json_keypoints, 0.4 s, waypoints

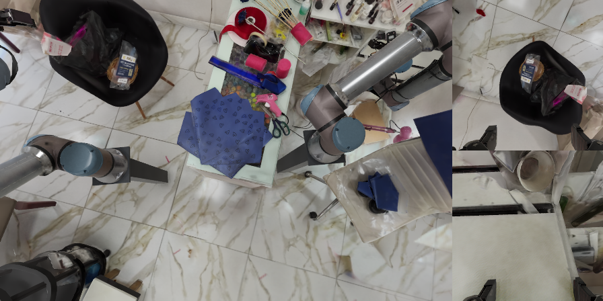R 533 -901 -71, 74 -28 -61, 36 93 1, 88. L 368 533 430, 48 0 -87, 0 100 0, 88. Camera -165 -27 1014, 18 -1 -98, -9 -100 -1
{"right": {"points": [444.0, -867.5, 2.1, 514.1, -951.4, -71.1, 552.8, -851.0, -70.1]}, "left": {"points": [310.3, 533.3, 535.5, 368.5, 587.2, 430.6, 368.3, 479.6, 430.4]}}

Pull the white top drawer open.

{"right": {"points": [429.0, -867.3, 3.1, 498.0, -952.3, -69.7, 537.7, -852.3, -69.4]}}
